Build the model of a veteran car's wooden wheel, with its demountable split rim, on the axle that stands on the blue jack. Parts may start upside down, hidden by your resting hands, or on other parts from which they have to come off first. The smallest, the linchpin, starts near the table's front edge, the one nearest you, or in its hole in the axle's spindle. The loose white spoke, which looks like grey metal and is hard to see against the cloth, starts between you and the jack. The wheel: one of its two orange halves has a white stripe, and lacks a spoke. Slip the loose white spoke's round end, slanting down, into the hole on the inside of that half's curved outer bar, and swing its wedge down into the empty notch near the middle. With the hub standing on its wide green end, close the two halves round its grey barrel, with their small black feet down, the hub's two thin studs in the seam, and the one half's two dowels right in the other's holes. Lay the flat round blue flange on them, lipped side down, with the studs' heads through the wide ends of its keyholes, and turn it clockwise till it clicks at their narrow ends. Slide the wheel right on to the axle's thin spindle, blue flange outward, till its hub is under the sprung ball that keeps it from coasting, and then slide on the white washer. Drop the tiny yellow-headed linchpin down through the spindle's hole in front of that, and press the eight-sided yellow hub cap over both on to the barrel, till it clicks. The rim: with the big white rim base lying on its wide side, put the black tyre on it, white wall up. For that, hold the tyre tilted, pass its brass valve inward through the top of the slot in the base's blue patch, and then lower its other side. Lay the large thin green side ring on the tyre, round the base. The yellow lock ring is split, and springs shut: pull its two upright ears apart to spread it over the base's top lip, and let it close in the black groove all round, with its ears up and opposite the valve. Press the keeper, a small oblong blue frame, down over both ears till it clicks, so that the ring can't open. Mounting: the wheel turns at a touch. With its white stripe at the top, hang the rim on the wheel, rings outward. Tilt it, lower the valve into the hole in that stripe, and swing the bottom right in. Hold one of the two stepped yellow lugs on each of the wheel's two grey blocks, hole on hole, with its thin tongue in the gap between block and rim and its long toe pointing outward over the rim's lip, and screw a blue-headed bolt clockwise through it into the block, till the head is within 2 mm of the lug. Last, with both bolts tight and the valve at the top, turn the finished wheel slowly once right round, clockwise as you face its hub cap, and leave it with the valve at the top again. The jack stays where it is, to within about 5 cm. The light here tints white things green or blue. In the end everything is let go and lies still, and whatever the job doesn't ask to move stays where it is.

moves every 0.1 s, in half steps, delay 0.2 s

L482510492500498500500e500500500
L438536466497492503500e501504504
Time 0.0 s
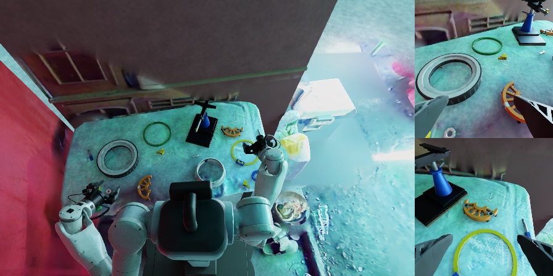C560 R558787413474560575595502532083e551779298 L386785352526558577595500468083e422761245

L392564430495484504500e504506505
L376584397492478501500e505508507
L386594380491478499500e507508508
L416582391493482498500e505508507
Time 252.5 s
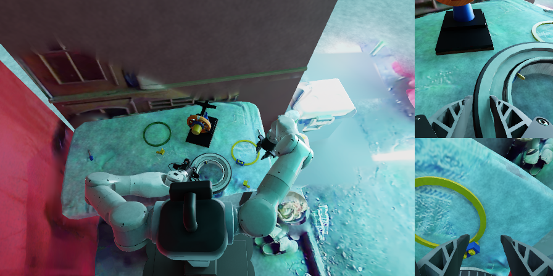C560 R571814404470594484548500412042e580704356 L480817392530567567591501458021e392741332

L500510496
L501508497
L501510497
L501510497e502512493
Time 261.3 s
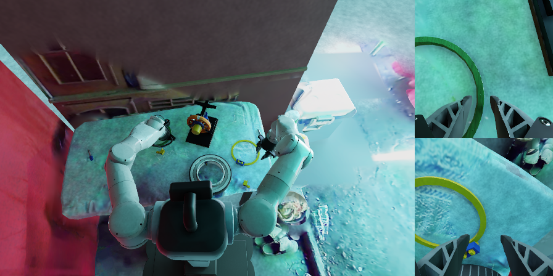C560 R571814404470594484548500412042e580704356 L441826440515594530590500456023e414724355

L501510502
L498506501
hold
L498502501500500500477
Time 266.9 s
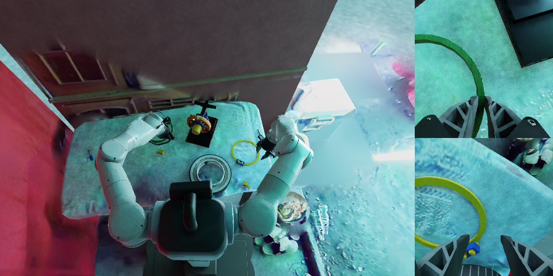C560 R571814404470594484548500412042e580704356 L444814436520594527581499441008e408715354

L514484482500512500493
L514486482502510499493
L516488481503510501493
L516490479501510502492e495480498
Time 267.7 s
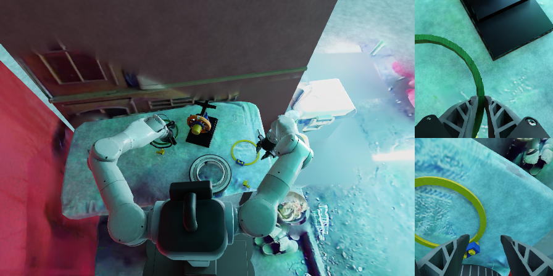C560 R571814404470594484548500412042e580704356 L451810427524594524571499429008e404709352

L512490487500508500493
L511492485500506500493
L513494482503506501493
L516494481503508501493
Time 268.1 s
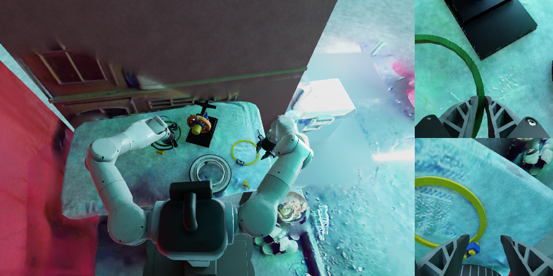C560 R571814404470594484548500412042e580704356 L454809423526594522567499426008e403707351

L517492478500508500493
L516490479500506500493
L514492480500506500493
L516494479500508500493
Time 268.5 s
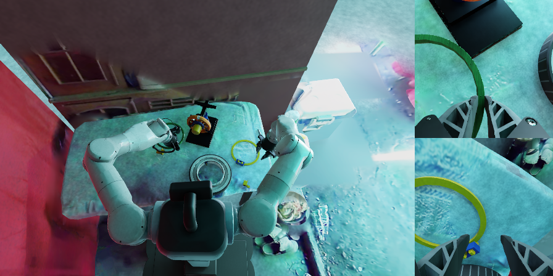C560 R571814404470594484548500412042e580704356 L457808419527594521563499422008e401706351

L510494486503506501493
L511494485503506501493
L514494482502506499493
L516494481500508500493
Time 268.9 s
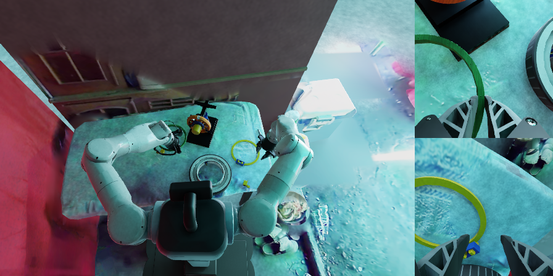C560 R571814404470594484548500412042e580704356 L461807414528594519558499419008e400705350

L514494482500508500493
L516494481502506499493
L517494478501506502493
L517492478501508502493e503488501
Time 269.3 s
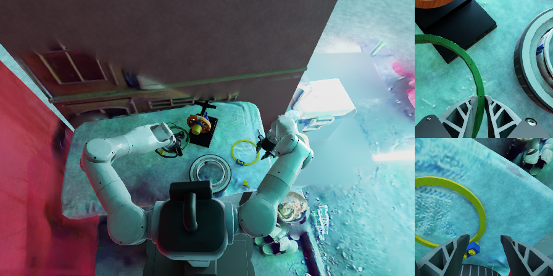C560 R571814404470594484548500412042e580704356 L464807409529594518554499416008e400704349

L514492486502506499493
L513496484502506499493
L514496482500506500493
L518496480500506500493
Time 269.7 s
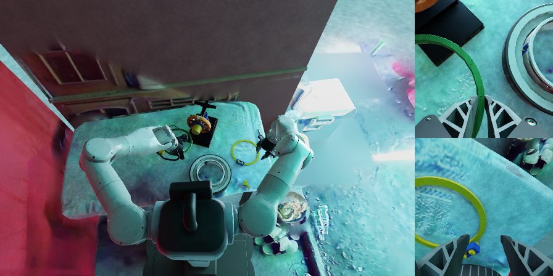C560 R571814404470594484548500412042e580704356 L467806405530594517550500413008e400703349

L516496481502506499493
L517494478502508499493
L518494480502508499493
L517494483503506501493
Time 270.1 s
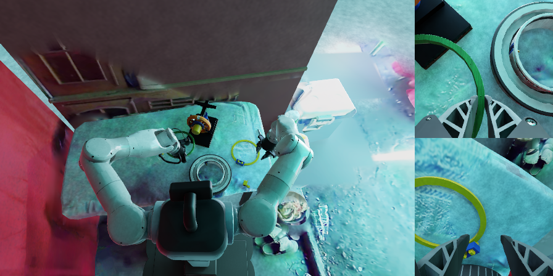C560 R571814404470594484548500412042e580704356 L471806400531594515546499411008e400702349

L514494486501504502493
L515494484500506500493
L517496483502508499493
L520496480502508499493
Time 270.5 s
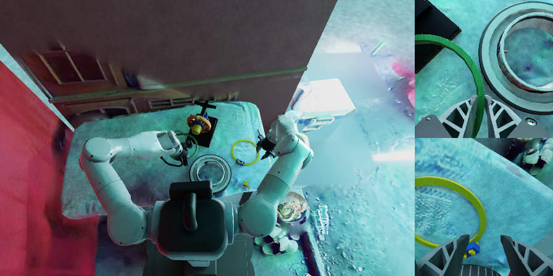C560 R571814404470594484548500412042e580704356 L474805396531594514542499409008e400702349

L520496480502508499493
L520496480500508500493
L519494482502508499493
L519494482502506499493
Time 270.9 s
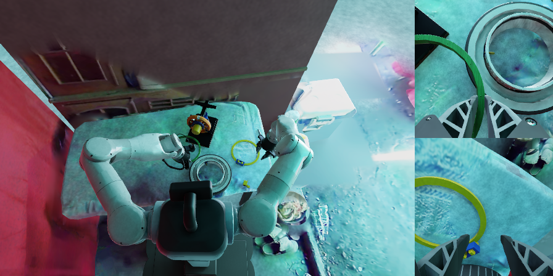C560 R571814404470594484548500412042e580704356 L477805391532594512537499407008e400702350

L516496485502504499493
L515496484500506500493e511490507
L517498478500508500493e513490506
L520496480501508502493
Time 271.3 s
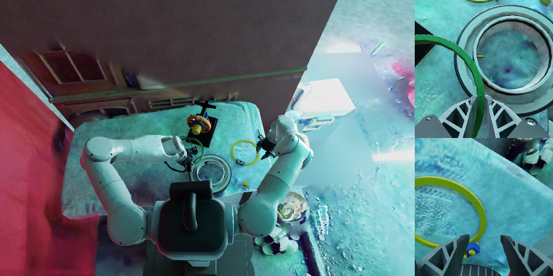C560 R571814404470594484548500412042e580704356 L480805388533594511534500406008e401702350

L517498478501508502493
L518498480502508499493
L518498480502508499493
L520498480502508499493
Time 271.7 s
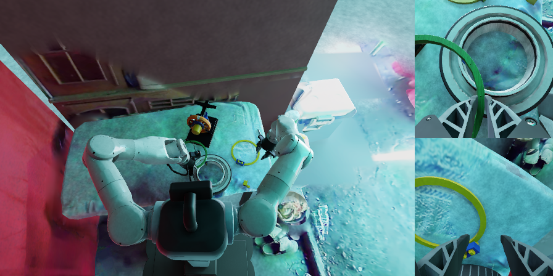C560 R571814404470594484548500412042e580704356 L484805383532594509528499404008e404700351

L515498484500506500493
L515498484500508500493
L518498480500510500493
L519500478500510500493
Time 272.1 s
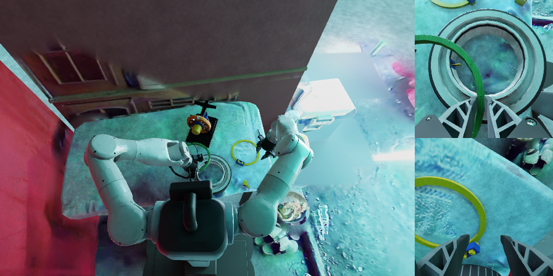C560 R571814404470594484548500412042e580704356 L487805379533594508524500403008e405700352

L519500478502508499493
L519500476502510499493
L521498475500510500493
L519498478500508500493
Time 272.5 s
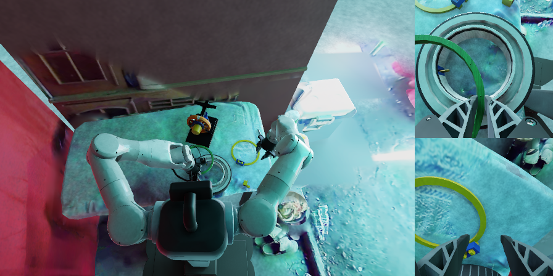C560 R571814404470594484548500412042e580704356 L491805374533594505517500401008e407700353

L513500484500506500493
L511502485500508500493
L513502484500510500493
L515502484500510500493
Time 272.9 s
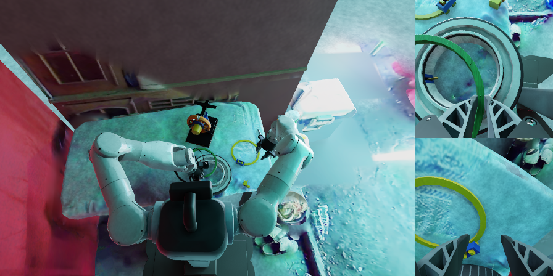C560 R571814404470594484548500412042e580704356 L494805370534594503511500401008e409700354

L512502487502508499493
L510502488500508500493
L510502488500508500493
L509500490502506499493
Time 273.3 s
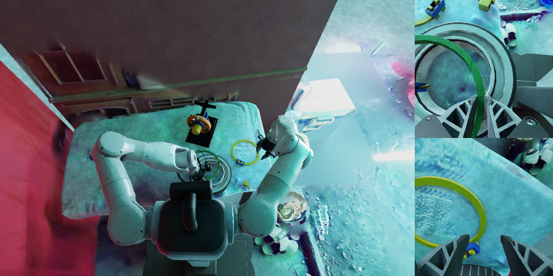C560 R571814404470594484548500412042e580704356 L497805367534594501504500400008e411700355

L507500491500504500493
L507502491500506500493
L506502493
L506500493500504500493
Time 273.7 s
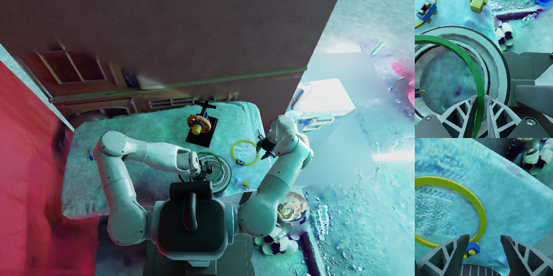C560 R571814404470594484548500412042e580704356 L498806365534594500501500400008e412700356

L505500496
L505500496502506499493
L505502496502508499493
L504502494500508500493
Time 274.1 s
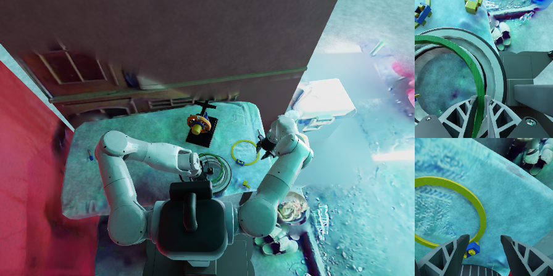C560 R571814404470594484548500412042e580704356 L499806363534594499498499400008e413700356

L506502498500508500493
L504502500502508499493
L504502499502508499493
L504500499500508500493
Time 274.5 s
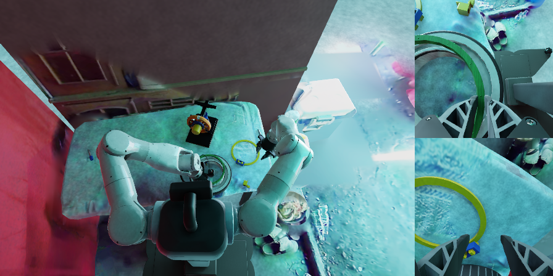C560 R571814404470594484548500412042e580704356 L500807362534594496492499400008e415700357

L506500498500508500493
L504502500502506499493
hold
hold
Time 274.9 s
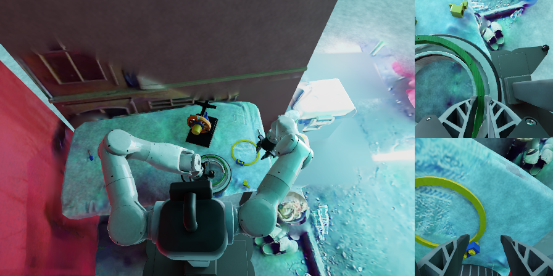C560 R571814404470594484548500412042e580704356 L501807361534594494486499401008e416700357

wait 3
L500502500
L500504500
L500508500
L500510500500502500493
L500510500
L500508500
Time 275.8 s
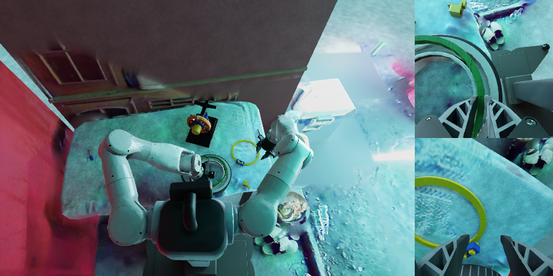C560 R571814404470594484548500412042e580704356 L501808361534594495484500401008e417700357

L499508498
L499506498
L499506498
L500508500498500501493
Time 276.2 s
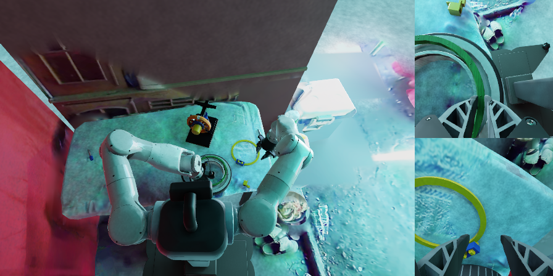C560 R571814404470594484548500412042e580704356 L501809361534594494484500401008e418701358

L500510500
L500508500
L499508498498500501493
L499506498
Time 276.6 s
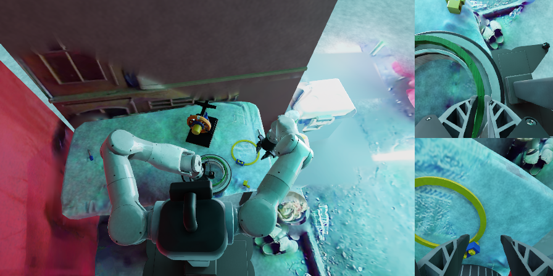C560 R571814404470594484548500412042e580704356 L501811361534594494484499401008e418701358

L499508498496500500493
L501508497
L500510500
L501508497496500501493
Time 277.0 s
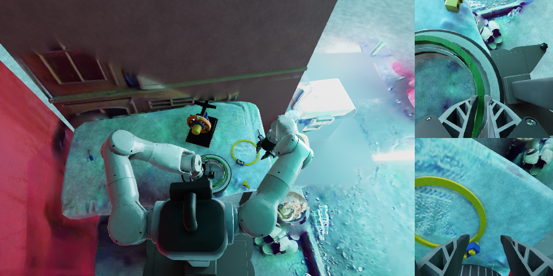C560 R571814404470594484548500412042e580704356 L501812361534594492484497401008e419702358

L500508500493500503493
L501506502490500502493
L500506500494498500493
hold
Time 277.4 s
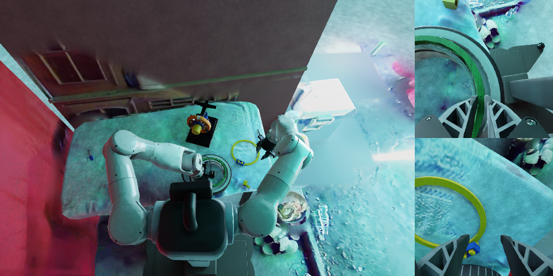C560 R571814404470594484548500412042e580704356 L501813361532594488483494402008e420703359

hold
hold
hold
L499500498500500500514
L500500500500500500506
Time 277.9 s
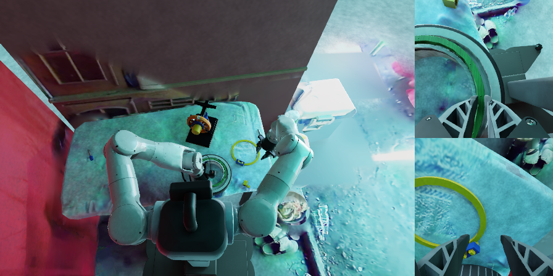C560 R571814404470594484548500412042e580704356 L501814361533594487484492402008e420703359

hold
hold
hold
hold
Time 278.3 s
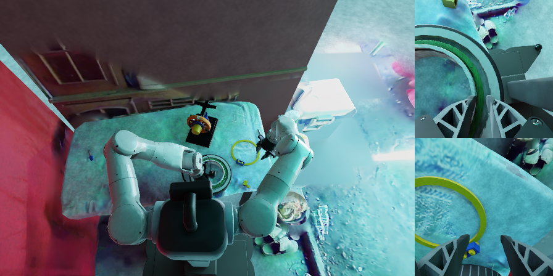C560 R571814404470594484548500412042e580704356 L501814361533594487484492402014e420703359

hold
L496488501
L493478503
L486458508
L483446506
L488454507500500500516
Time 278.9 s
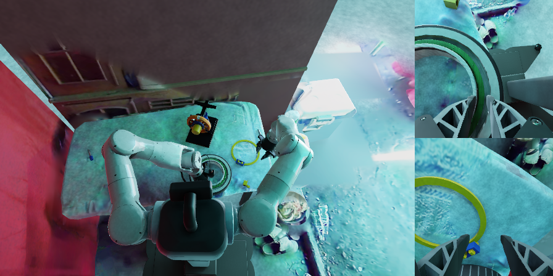C560 R571814404470594484548500412042e580704356 L500811362532594487484492402014e419701358

L491468504500502500516
L491472505500502500524
L491470505502500499516
L497482503502500499509
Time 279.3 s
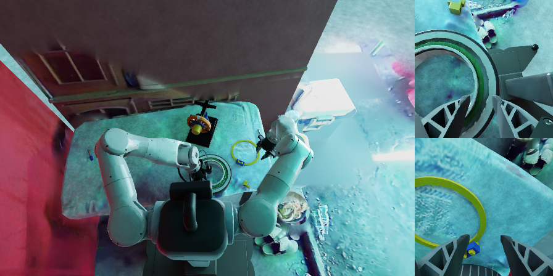C560 R571814404470594484548500412042e580704356 L497803363532594486484491402032e415695356

L500494500
hold
hold
hold
